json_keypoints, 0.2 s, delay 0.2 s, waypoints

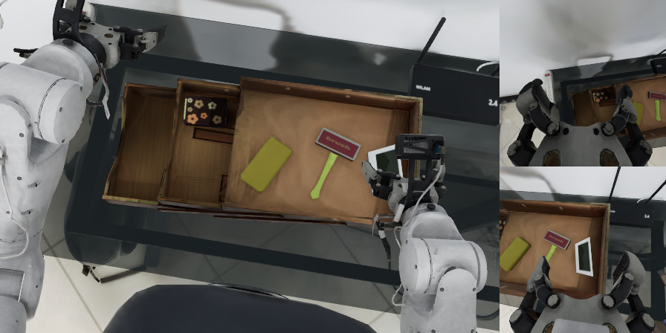R 448 -238 214, 77 14 -62, 14 -99 -4, 120. L 558 249 388, 82 -11 -56, -14 -99 -1, 120. Camera 191 -9 1068, 24 4 -97, 16 -99 0
{"right": {"points": [355.1, -254.3, 288.1, 437.9, -168.6, 216.5, 457.9, -307.3, 211.1]}, "left": {"points": [459.8, 262.9, 455.5, 548.3, 180.0, 387.6, 568.1, 318.7, 388.7]}}

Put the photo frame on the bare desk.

{"right": {"points": [361.8, -260.5, 296.6, 430.3, -172.7, 213.5, 465.8, -308.3, 217.7]}}
